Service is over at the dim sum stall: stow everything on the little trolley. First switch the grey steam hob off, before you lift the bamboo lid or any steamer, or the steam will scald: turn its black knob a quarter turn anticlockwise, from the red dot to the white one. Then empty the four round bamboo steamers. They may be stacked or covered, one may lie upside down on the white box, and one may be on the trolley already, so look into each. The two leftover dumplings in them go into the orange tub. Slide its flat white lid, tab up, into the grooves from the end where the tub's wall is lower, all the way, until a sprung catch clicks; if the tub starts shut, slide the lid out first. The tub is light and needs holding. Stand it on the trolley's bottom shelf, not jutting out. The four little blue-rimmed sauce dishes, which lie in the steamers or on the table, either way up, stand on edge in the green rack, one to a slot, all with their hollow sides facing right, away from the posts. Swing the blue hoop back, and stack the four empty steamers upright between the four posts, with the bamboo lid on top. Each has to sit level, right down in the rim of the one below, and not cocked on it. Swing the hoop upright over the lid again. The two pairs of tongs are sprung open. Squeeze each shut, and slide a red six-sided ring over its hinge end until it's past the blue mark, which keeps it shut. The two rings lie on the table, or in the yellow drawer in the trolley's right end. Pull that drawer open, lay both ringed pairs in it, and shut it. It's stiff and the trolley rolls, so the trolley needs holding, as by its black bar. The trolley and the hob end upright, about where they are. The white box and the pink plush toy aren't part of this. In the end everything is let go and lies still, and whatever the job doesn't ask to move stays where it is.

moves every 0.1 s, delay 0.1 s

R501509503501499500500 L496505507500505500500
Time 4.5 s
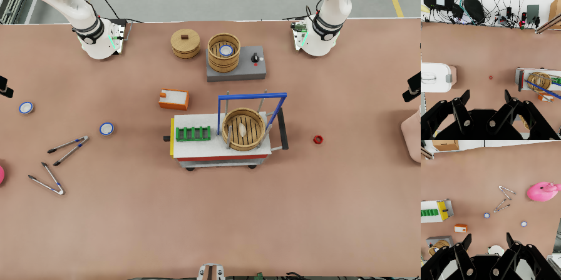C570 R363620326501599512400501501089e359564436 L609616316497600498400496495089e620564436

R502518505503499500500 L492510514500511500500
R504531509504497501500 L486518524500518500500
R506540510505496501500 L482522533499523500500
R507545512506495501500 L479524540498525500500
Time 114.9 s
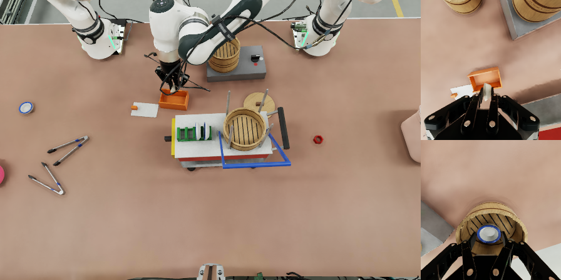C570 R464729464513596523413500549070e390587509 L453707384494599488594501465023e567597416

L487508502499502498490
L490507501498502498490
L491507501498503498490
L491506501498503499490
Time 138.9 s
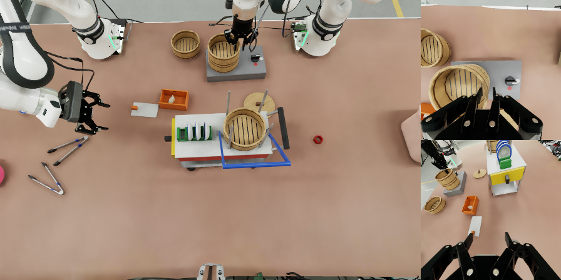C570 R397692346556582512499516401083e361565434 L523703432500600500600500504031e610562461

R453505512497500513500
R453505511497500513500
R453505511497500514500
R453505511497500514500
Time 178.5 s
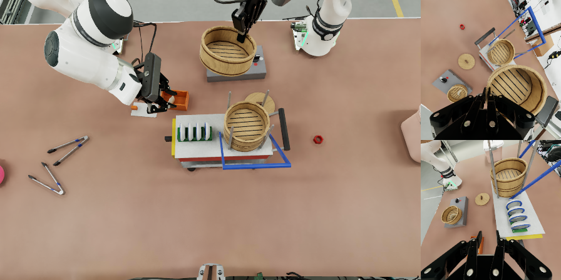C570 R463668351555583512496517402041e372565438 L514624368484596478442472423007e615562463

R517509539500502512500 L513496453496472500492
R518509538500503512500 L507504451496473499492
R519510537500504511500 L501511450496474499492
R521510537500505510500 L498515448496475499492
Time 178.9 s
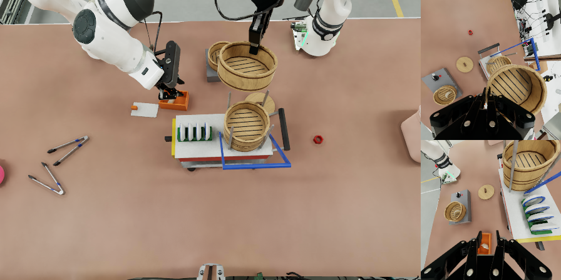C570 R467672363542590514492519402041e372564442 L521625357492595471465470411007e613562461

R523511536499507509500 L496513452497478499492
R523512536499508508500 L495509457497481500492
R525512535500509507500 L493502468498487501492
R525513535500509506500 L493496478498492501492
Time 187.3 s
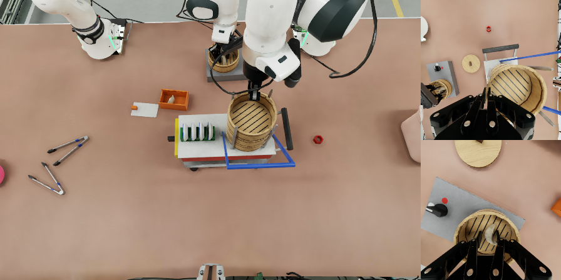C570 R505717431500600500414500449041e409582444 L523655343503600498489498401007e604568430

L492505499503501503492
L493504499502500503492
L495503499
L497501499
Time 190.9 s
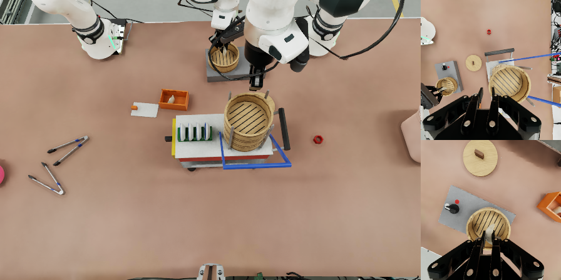C570 R505700430499600500413499451020e402576446 L522640345503600498487498401027e604567432

R462498472501505500490 L482525535503511502500
R459506470501505500490 L482533537503511503500
R459507470500505499490 L483534537502512503500
R461506471500505498490 L484533538502512504500
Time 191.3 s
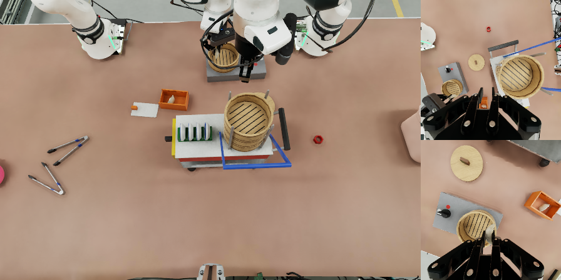C570 R495698422498600501410498457020e395572446 L517645354504600499475500403027e604566435

R462506472499505497490 L485530539501511504500
R462506472499505497490 L486529539501511504500
R462506472499505497490 L486528539501511504500
R462507472500505497490 L486528539501511503500
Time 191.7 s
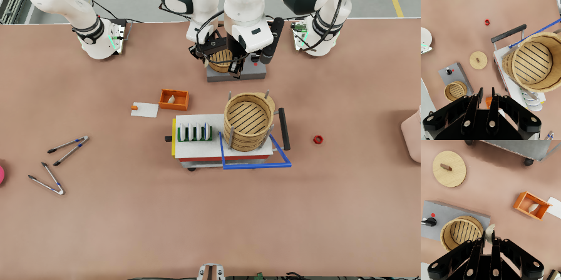C570 R485700414498600501406498465020e390569445 L513654365504600499464500407027e604565439

R463507471500505497490 L486528539501511503500
R463507471499505497490 L485529538502511504500
R464508471499505498490 L485529538502511504509
R464508472499505498490 L485528538502511504509
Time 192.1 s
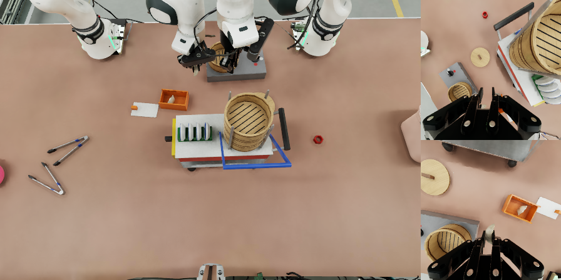C570 R474703405498600501404499472020e386568444 L510662375504600499453501412027e603564442

R465508473499505498490 L485528538502511504509
R465509473499505498490 L485527538502511504500
R465509473499505498490 L485527538502511504500
R466510473499505498490 L485527538502511503500
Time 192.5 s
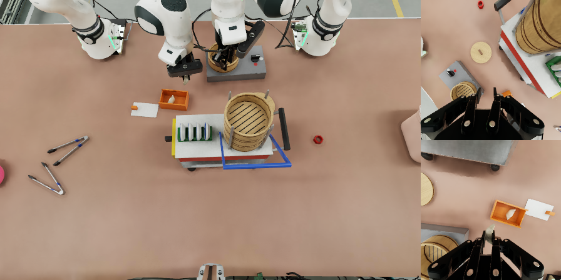C570 R464707397498600501402498480020e384567443 L506671386503600499442501418035e602564443

R466511473499504498490 L484528538502511503500
R467511473499504498490 L483528538502511503500
R471510477499503498490 L482530536501511503500
R476508480499503498490 L481531535502511503500
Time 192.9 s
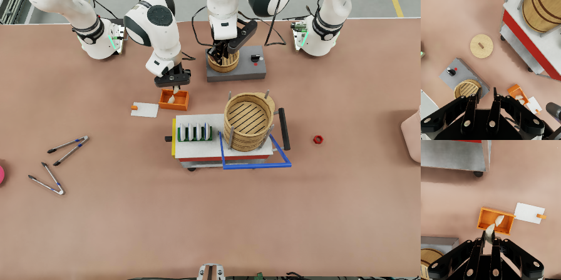C570 R454710389497600501401498487020e382567441 L503678397503600499434501425035e601564445

R486505488 L481533534502511503500
R493502494 L481533533501512503500
R498501497499498498490 L480534533501512502500
R500500498499498498490 L481532532502511502500
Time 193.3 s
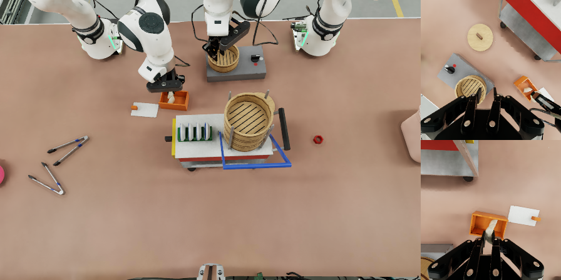C570 R449712385497600501400497491020e381567440 L499686408502600499425501433035e599565444

R500500498499498498490 L483525525502508502500
R500500498499498498490 L484521521502506502500
R499500499499498498490 L486519517501505502500
L486517517501505502500
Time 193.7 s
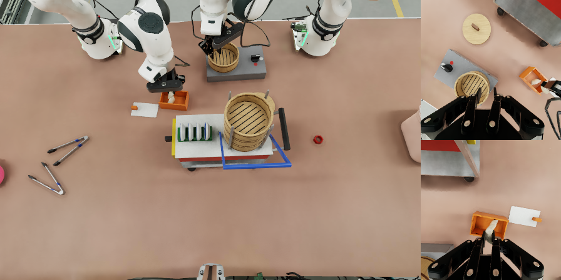C570 R449712385499600500401499490020e381567440 L497693415503600499419502441035e596567441

L487516516501504503500
L488513514502502503500
R500498500 L490512512501501502500
R500498500 L491511510501501502500
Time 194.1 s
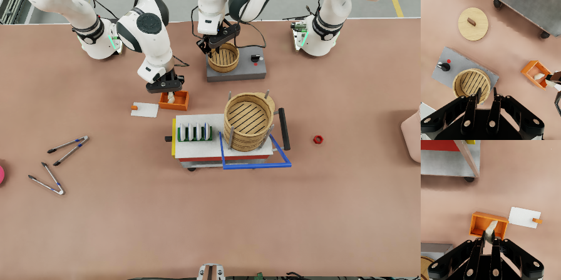C570 R449712384499600500401499489020e381567440 L495696419502600499416501446035e594568440

L490511511
L489511511501501503500
L489511512
L491510510
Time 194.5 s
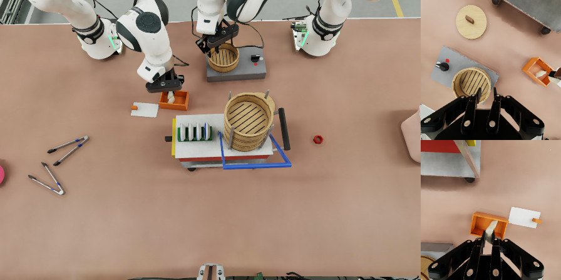C570 R449712384500600500401500489020e381567440 L494697421502600499414501448035e593568439

L492508508
L493506506
L493505504
L493505504
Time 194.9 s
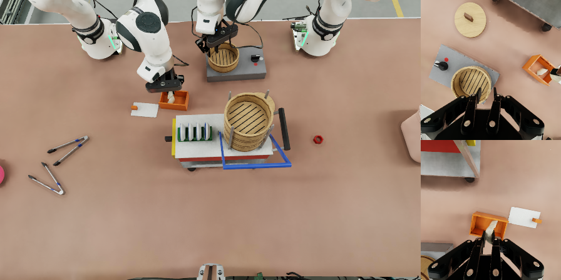C570 R449712384500600500401500489020e381567440 L494698422502600499414501449035e592568439

L494505504
L496504503
L498502501
hold
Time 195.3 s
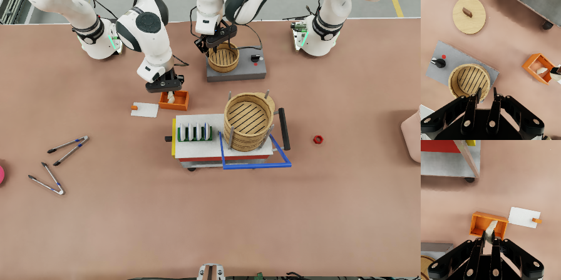C570 R449712384500600500401500489020e381567440 L492700423500600500415500448035e592569438

L500499498
L500498498
L500498498
L500498498
L500498499
L500498499
L499498500
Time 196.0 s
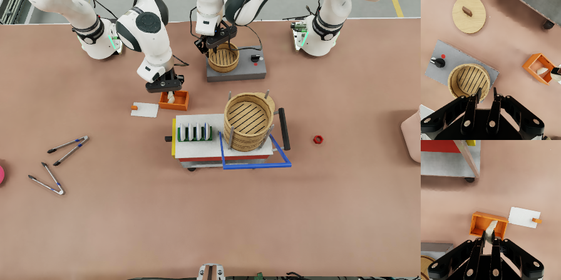C570 R449712384500600500401500489020e381567440 L492700423500600500415500447035e592569437

L500498500
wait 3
R506503500501505500490 L501506499
R512506501501511500490 L501513499
R519510500500518500490 L501521499
R525514499500522501490 L501530499
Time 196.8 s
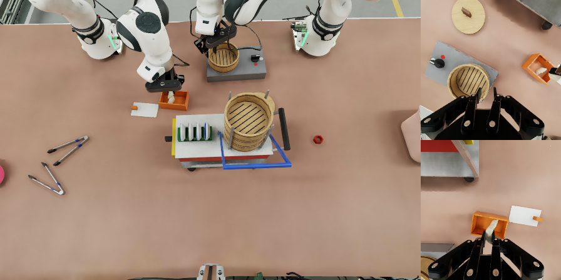C570 R450712385500600500400500494020e381567440 L492700423500600499415499448035e591569437

R524520496500518501490 L501536501
R520525494500513501490 L501540503
R514528492500508501490 L501537505
R510528491499505500490 L500533505
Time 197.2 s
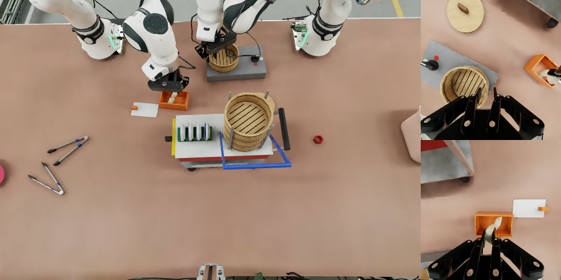C570 R454715387500600501400500508020e385569439 L492708422500600499415499448035e589572433

R509528492499504500490 L500523505
R508527493499503500490 L500515504
R509521494499503500490 L500509503
R508522495499503500490 L500506502
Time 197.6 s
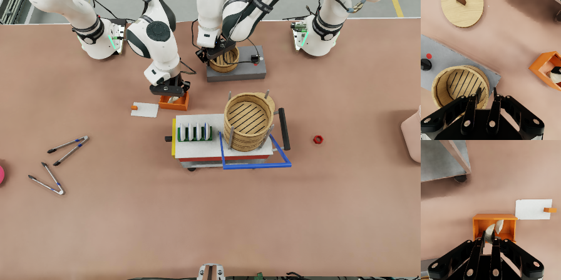C570 R454720386500600501400500510020e389571436 L492714422500600500415500448035e586574430

R508525496 L500505502
R508526497 L500504501
R508523497 L501503501
R509519497 L501502500
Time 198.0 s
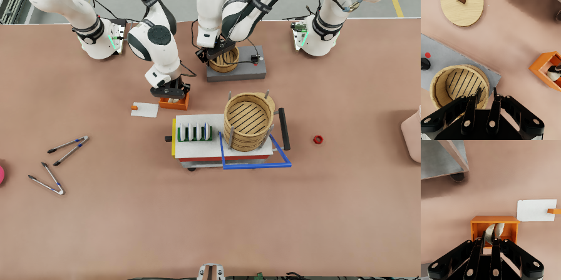C570 R454724386499600500400499510020e391572435 L492714423500600500415500448035e585574430

R510517496
R510516496
R510515496
R510513496
